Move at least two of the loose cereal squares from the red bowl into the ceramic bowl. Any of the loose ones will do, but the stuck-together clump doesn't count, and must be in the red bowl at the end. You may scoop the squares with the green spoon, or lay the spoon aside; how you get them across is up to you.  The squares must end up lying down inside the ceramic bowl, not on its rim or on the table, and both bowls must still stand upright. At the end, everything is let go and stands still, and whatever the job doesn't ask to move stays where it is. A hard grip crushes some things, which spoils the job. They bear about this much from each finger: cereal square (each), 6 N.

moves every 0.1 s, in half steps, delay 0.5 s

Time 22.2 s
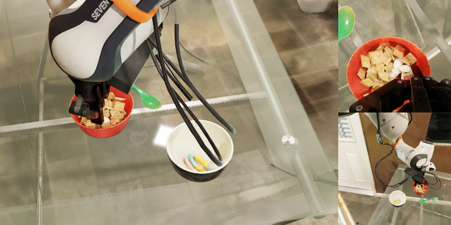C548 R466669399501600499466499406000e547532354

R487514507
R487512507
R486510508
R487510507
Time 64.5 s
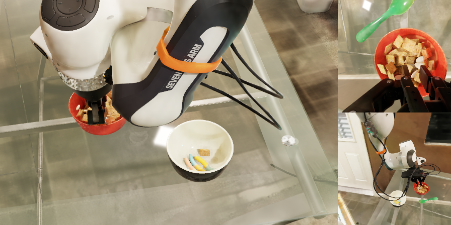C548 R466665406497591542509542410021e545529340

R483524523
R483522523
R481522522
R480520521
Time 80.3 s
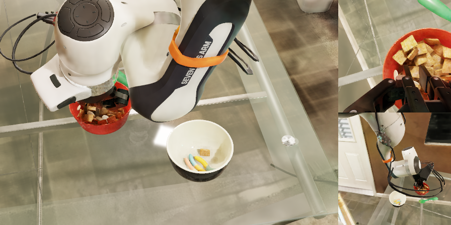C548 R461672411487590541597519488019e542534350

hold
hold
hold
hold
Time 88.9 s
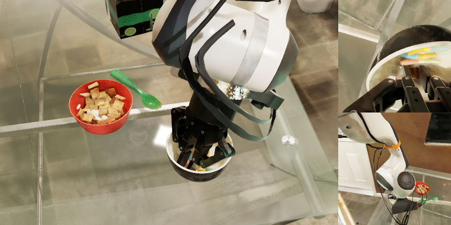C548 R504675376469592476563501422019e565518347

hold
hold
R503498499498500499505
R503498499498500499505
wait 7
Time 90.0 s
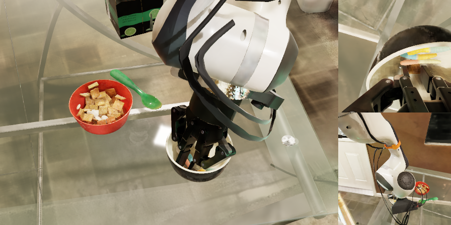C548 R504675376469592476563501422024e565518347

hold
hold
hold
hold
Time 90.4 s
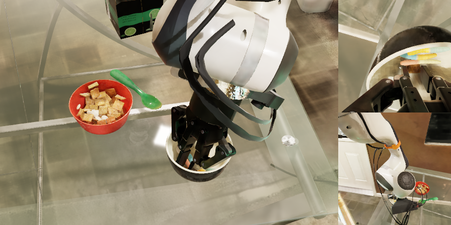C548 R505675376469592476563501422024e565518347

hold
hold
hold
hold
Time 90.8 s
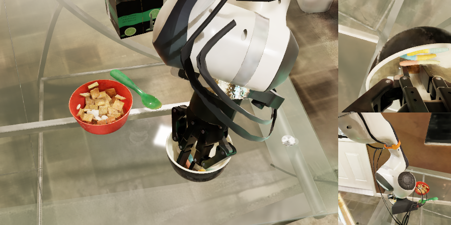C548 R505675376469592475563500422024e565518347

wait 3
R504486505503496499500
R510476507505492498500
R514478508513482493500
R519482503519472490500
R521490500524464486494
R521498500527460483494
R518502501527458483493
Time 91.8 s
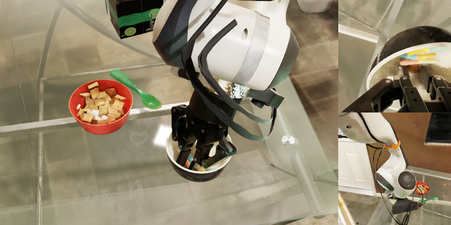C548 R505675376470592475564500423024e566518347

R515502501527456483500
R514502503526456482495
R511502504524456481500
R511502506523456483500
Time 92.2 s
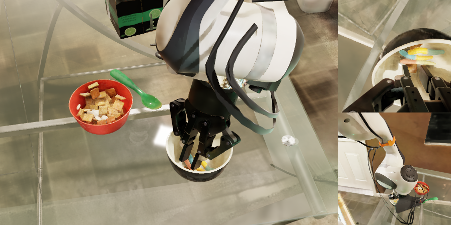C548 R507672378478595478574502433020e568517345

R509504505521456482500
R507506508522462485500
R507508508519470485500
R502510505515478490500
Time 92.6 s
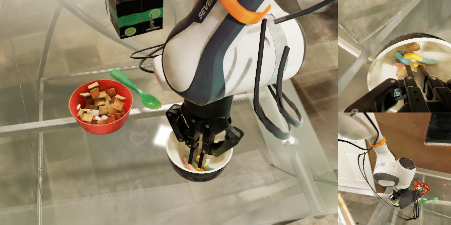C548 R510672379493599486588500453013e568516343

R499510506513486493500
R497510510512492495500
R494510506509496496500
R493510505510498499500
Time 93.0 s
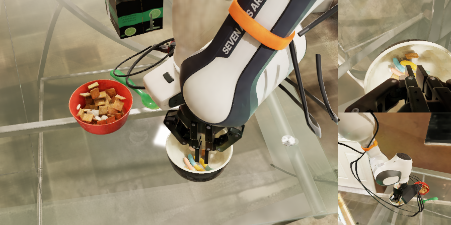C548 R513672381505600497596495472012e568516342

R492512507511498497500
R489512503508498498500
R487512500
R484512496
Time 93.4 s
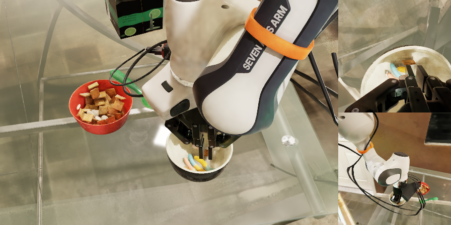C548 R515672383509599504597492478012e568516342

R484512496
R484512496
R486512497
R487512500
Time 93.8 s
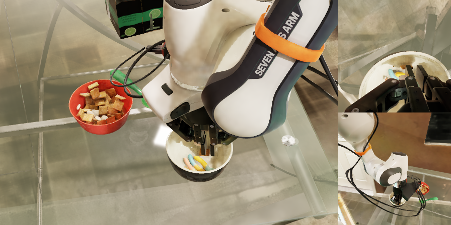C548 R515672385511599509597491478012e568516342

R490510501
R494510503
R497510501
R499510502
